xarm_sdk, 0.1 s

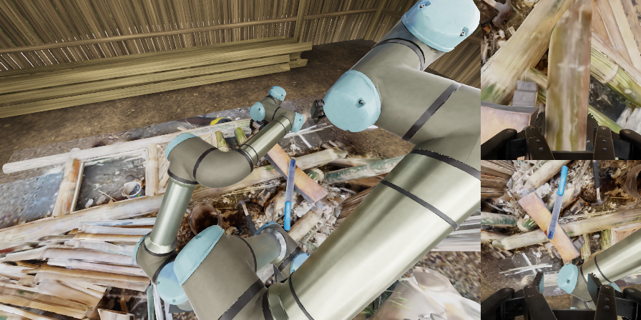R 336 -268 685, 48 1 -88, 0 100 1, 58. L 699 -119 281, 11 26 -96, 65 71 27, 53. Camera -83 -4 1030, 63 -1 -77, -5 -100 -2
right.set_servo_cartesian([336.1, -267.7, 684.8, 179.5, 28.7, -180.0])
right.set_gripper_position(558)
left.set_servo_cartesian([698.8, -119.0, 280.5, 164.1, -5.2, 138.8])
left.set_gripper_position(510)

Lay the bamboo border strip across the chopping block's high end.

right.set_servo_cartesian([336.1, -267.7, 684.8, 179.5, 28.6, -180.0])
right.set_gripper_position(565)
left.set_servo_cartesian([658.8, -204.3, 293.4, 162.0, -6.7, 131.1])
left.set_gripper_position(121)
